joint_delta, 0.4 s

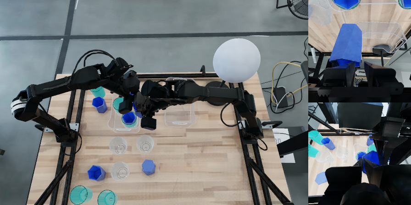R joints -4 121 123 -51 0 -3, 43 85 260, 6 67 -74, 100 -4 4, 3. L joints 23 85 78 -42 21 18, 100 77 260, -8 -71 -70, 100 -7 -4, 19. Camera -285 20 1018, 43 0 -90, -1 -100 -1

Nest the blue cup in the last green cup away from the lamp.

R500500500500499500497 L498503501500498499481
